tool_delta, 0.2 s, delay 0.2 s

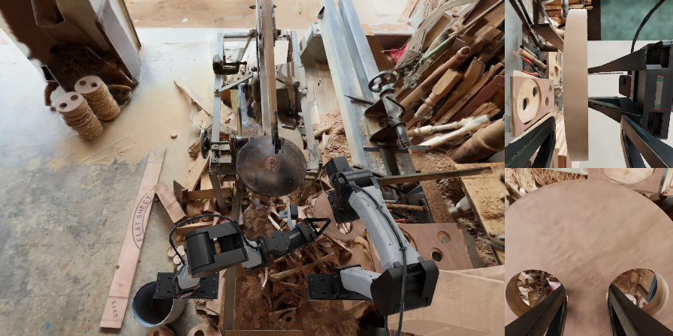R 292 817 293, 21 98 4, 17 0 -99, 39. L 232 820 255, 90 -1 44, -1 -100 0, 63. Camera 923, 1 87 49, 100 -1 0

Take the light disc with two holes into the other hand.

R500500500500500500461 L503493506503501500499
